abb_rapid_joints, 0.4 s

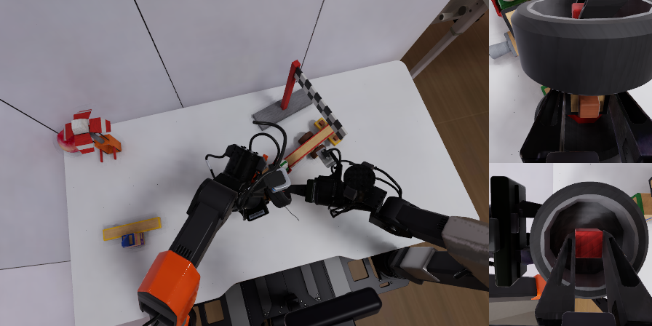R joints 38 90 -42 -27 23 67, 274 -36 168, 43 83 -37, 2 -42 -91, 20. L joints -43 116 -113 63 -18 39, 269 14 150, 1 -47 -88, -100 -9 4, 31. Camera 177 86 823, 27 -7 -96, -26 -97 0
T_ROB_R: MoveAbsJ [37.5,89.5,-41.6,-27.2,22.9,67.1], vmax, fine, tool0;
T_ROB_R: g_MoveTo 19.9;
T_ROB_L: MoveAbsJ [-43.4,116.0,-113.2,63.3,-17.6,38.6], vmax, fine, tool0;
T_ROB_L: g_MoveTo 31.3;

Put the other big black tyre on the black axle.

T_ROB_R: MoveAbsJ [36.8,88.8,-41.4,-27.3,23.1,67.0], vmax, fine, tool0;
T_ROB_R: g_MoveTo 0.0;
T_ROB_L: MoveAbsJ [-43.1,116.1,-113.0,63.5,-17.5,38.8], vmax, fine, tool0;
T_ROB_L: g_MoveTo 0.0;
